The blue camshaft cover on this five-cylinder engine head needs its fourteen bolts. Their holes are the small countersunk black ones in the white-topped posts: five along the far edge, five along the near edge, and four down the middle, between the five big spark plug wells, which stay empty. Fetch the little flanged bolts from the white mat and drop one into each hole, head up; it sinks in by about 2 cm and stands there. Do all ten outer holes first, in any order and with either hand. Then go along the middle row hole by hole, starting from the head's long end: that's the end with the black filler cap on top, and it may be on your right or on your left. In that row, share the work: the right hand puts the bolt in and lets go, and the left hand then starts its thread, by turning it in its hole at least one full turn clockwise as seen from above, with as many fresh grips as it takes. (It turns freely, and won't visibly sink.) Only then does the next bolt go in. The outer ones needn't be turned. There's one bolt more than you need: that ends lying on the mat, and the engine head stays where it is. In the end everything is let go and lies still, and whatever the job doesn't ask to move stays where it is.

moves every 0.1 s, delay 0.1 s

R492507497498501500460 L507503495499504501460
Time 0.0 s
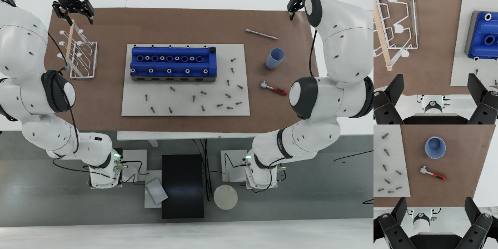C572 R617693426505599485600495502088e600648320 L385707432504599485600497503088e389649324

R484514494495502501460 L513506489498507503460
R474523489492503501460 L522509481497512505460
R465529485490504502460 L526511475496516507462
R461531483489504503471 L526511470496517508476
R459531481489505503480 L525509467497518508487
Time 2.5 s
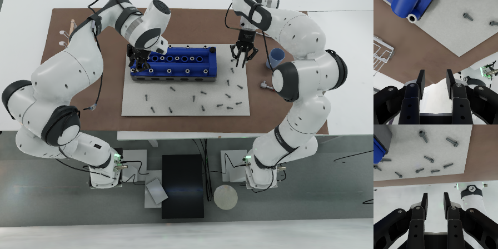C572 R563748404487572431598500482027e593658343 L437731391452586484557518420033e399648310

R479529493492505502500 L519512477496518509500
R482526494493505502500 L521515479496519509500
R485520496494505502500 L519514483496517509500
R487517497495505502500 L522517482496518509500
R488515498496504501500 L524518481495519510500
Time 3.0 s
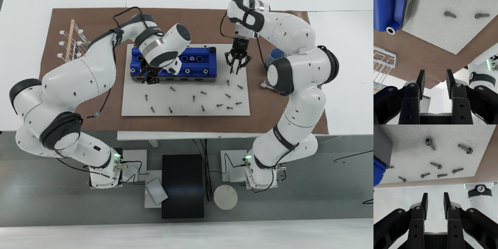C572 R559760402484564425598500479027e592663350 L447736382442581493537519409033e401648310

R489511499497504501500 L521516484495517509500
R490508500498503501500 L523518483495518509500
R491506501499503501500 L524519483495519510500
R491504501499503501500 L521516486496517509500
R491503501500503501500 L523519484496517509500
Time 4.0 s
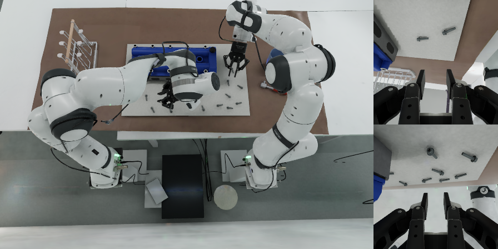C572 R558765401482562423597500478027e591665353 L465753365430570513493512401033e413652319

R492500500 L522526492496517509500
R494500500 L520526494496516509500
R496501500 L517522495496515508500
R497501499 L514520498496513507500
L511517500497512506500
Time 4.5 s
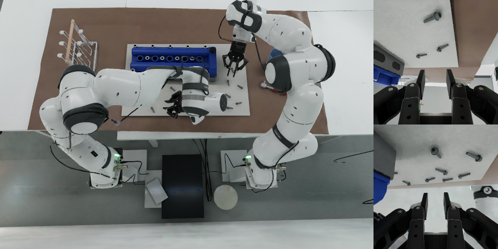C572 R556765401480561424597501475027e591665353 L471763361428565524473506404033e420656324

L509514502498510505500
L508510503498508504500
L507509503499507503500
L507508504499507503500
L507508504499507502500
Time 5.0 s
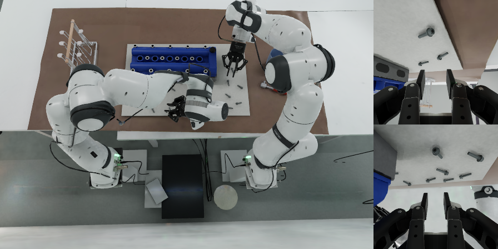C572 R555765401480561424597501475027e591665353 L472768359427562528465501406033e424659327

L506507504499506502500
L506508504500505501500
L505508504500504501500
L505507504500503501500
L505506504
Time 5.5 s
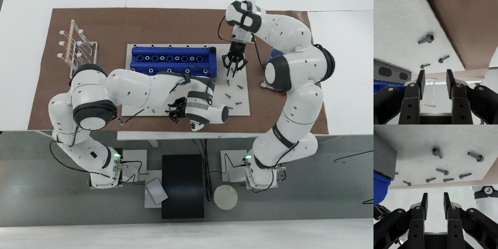C572 R555765401480561424597500475027e591665353 L473770359427561530462500408033e426660328

L505504504
L505503505
L506502505
L506502505
L505502503
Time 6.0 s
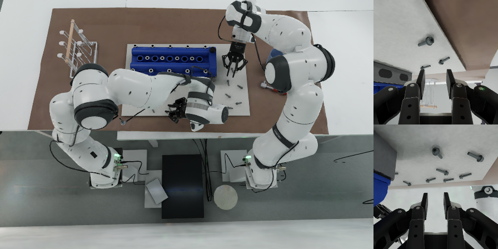C572 R555765401480561424597500475027e591665353 L473772360427561531461499408033e426661329

L504502502
L502501501
hold
hold
hold
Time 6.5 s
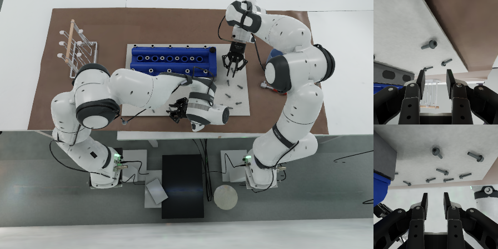C572 R555765401480561424597500475027e591665353 L474772360427561532459499409033e427662329

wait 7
R501502500502497501500 L500498500499504499500
R501505501505495501500 L500497501499508498500
R502509501509490502500 L500495501497516497500
R503512500513486503500 L498493501497522495500
R506515499515482503500 L495490501497526494500
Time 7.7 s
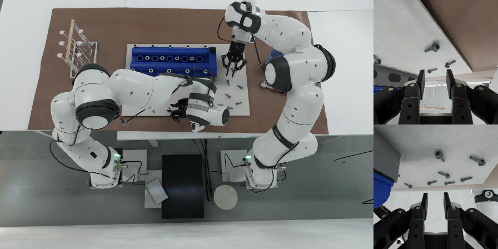C572 R555767402481565426597503477027e591664351 L477773361431563536452497412033e426661328

R507515498516480503500 L492486502497527494500
R508520498516480502500 L489488504497528494500
R509526499516481502500 L488491506497528494500
R509527499514482502500 L487501507498527494500
R509526499512484502500 L487509507498525494500
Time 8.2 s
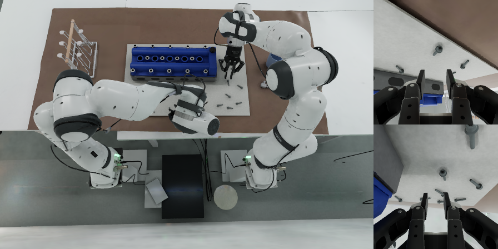C572 R554774403490578438599510496027e589660346 L480772361451571551425495434033e416653317

R509520499509486501500 L486513505499522495500
R508515500507488500500 L487514504499519496500
R507509501505490500500 L488511503499515497500
R506506501503492499500 L489507504499511498500
R506504502502493499500 L490503504500507498500
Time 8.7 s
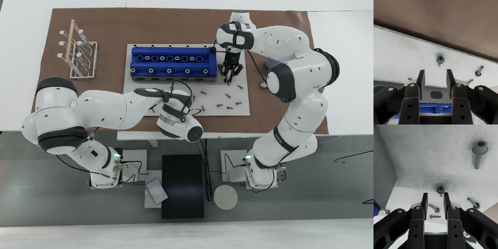C572 R555781402494583445599512507027e589659343 L479778361469575558410497456033e409649309

R506502502501494499500 L491501505501504498500
R506502503501494499500 L491499505502502498500
R506501503501494499500 L492499505
R506502503501494499500 L492498504
R506502503501495499500 L492498504
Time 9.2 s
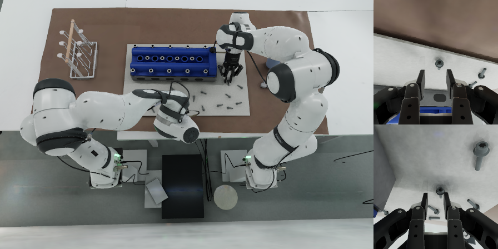C572 R555782402494583445599512507027e589659343 L479779362472576559408497460033e408649308

R506502503501495499500 L492498504
R506501503501495499500 L492499504
R506501503501495499500 L492501503
R504501503501495499500 L494503502
R502500502501497500500 L497505500
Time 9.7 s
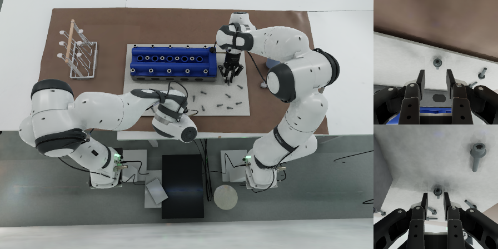C572 R556782402496584445599511510027e589659343 L477780363473576559408498461033e407649307

L500507499
L501507498501499499491
L502507497500498499491
R500501501 L502508497500498499491
R500502501 L503509497
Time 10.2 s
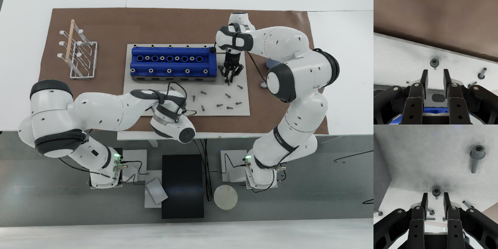C572 R556782402497584446599511512027e589659343 L476780363473575561408498461024e407649307

R500503501 L503510497
R500504501 L503510496
R500504500 L504511496
R500505500 L504512496
R500505500 L504512496
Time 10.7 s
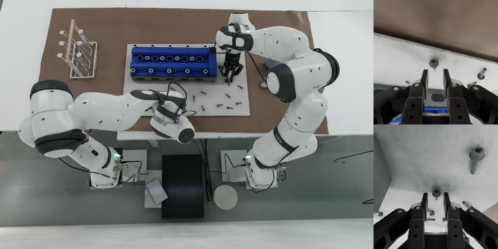C572 R556783403497584446599511512027e589659343 L475780364473574561408499461024e407649307

R500505500 L504512496
R500505499 L505511496
R500505499 L505511496
R500505499 L505510496
R500504500 L505507498
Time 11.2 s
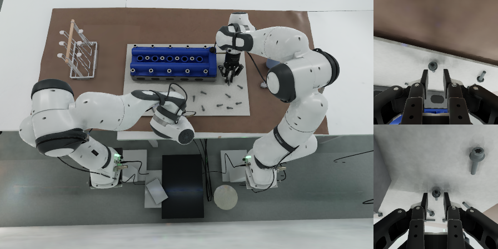C572 R556783402497584446599511512027e589659343 L475782363473574561408499461024e407649308

R500503500 L505504500
L504500501
L502498501
L500498500
L498498500
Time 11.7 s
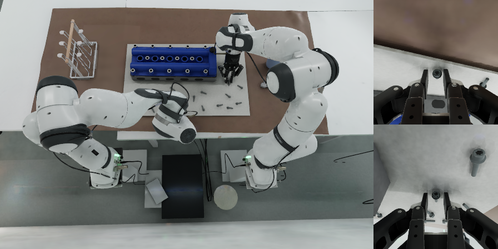C572 R556784402497584446599511512027e589659344 L477784363473576560408499460024e409650310

L498498500
L498498500
L498498500
L498498500
L499498500
hold
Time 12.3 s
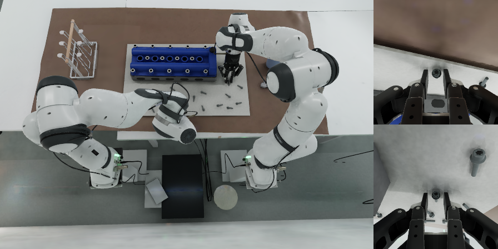C572 R556784402497584446599511512027e589659344 L477784363473575560408499460024e409650310

hold
R500501501499500500473 L500499500500500500475
R500501501499500500473 L500499500500500500475
R499500501499500500473 L500499500500500500476
R499500501500500500488 L500499500500500500488
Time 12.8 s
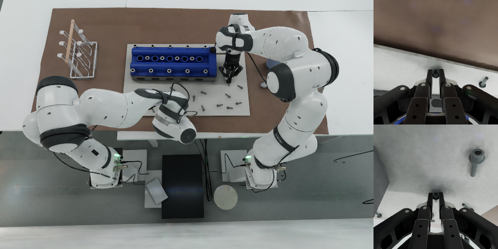C572 R557784402497584446599511512012e589659344 L477784363473575560408499460012e409650310

R499500501500500500488 L500499500500500500488
R499500501500500500488 L500499500500500500488
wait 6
R499499501 L499498500
R499499501 L499498500
R499493501503502499490 L499491500498498497490
R499487501506504497490 L499485500496496494490
R499476503511507495490 L498472502492493489490
R499465503517511493490 L498462505490491484490
R499456501520513491490 L494455511489489481490
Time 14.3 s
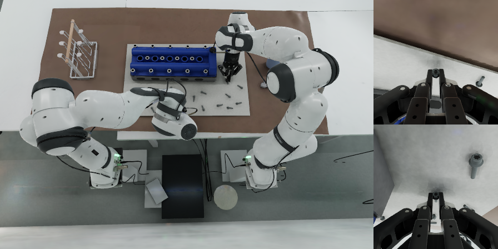C572 R555782405497587450599510510012e589658342 L477781362473580553411501454012e406649307

R499452497522513490490 L489452514490488479490
R498452496523514490490 L485455516490488479490
R497456497523514490490 L484460516490488479490
R496460500522514490490 L483465518489488479490
R495464503522515491490 L483470520489487479490
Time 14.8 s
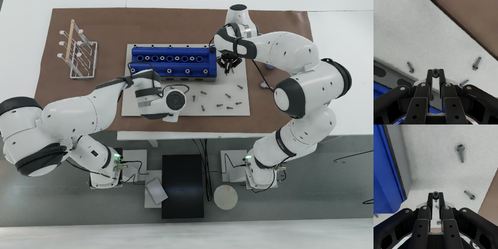C572 R552768410501596474600498496012e590651327 L475764368486592536422512438012e392647293

R493467507522515491490 L483473523488487479490
R491469509522515492490 L483476525488487479490
R490472511522515492490 L482479527488487479490
R489473513522515492490 L482480529489487479490
R488475515522514492490 L482482531489486479490
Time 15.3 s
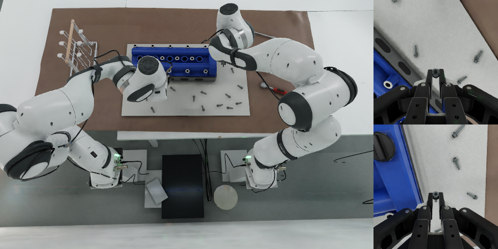C572 R546757418510599499597490479012e590648318 L469753378504598518439517423012e382648291

R487476516522514493490 L483483532489486479490
R485477519522514493490 L484485534488486479490
R484477521522515493490 L484487535488486479490
R481479524521515494490 L484490537488486479490
R479483527521515494490 L483493538488486480490
